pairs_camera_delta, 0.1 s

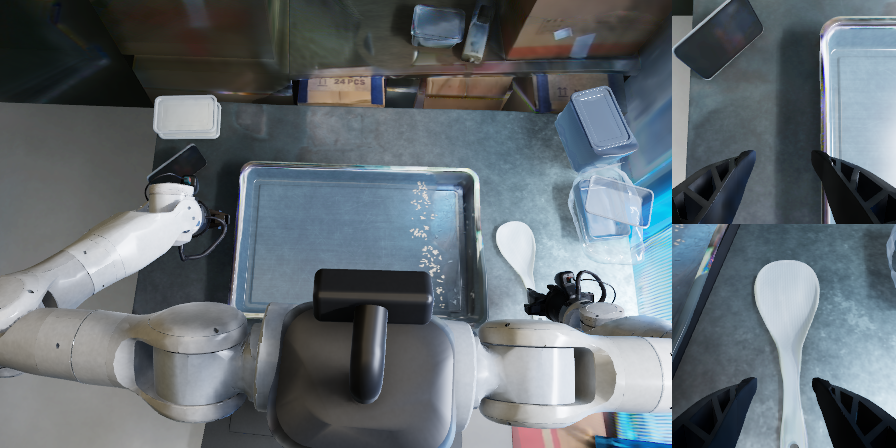R 459 153 1301, -13 -22 97, 98 -17 9, 47. L -292 -5 1248, 0 4 100, 100 3 0, 45. Camera 1361, 1 -30 -96

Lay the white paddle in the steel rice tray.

R: position x=+8 y=+14 z=+2 rotation rx=+2.0 ry=+0.0 rz=-0.5 grip=+1 | L: position x=+0 y=+0 z=+0 grip=+1
